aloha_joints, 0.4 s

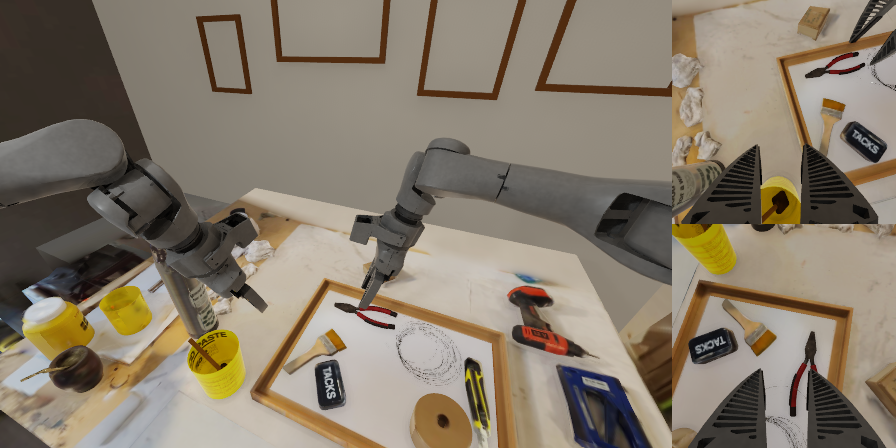R joints 26 -39 -79 -99 26 -67 60, 533 -52 146, 1 29 -96, 98 -19 -4, 57. L joints -35 79 83 -127 -120 68 34, 475 209 192, 31 -19 -93, -60 -80 -4, 55. Base. Camera 54 26 661, 84 -1 -54, -1 -100 0
[-0.607, 1.372, 1.440, -2.222, -2.088, 1.190, 0.587, 0.46, 0.460, -0.685, -1.386, -1.735, 0.449, -1.167, 1.051, 0.48, 0.000, 0.000, 0.000]

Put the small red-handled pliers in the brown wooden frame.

[-0.607, 1.372, 1.440, -2.222, -2.088, 1.190, 0.587, 0.47, 0.467, -0.685, -1.387, -1.735, 0.452, -1.166, 1.050, 0.48, 0.000, 0.000, 0.000]
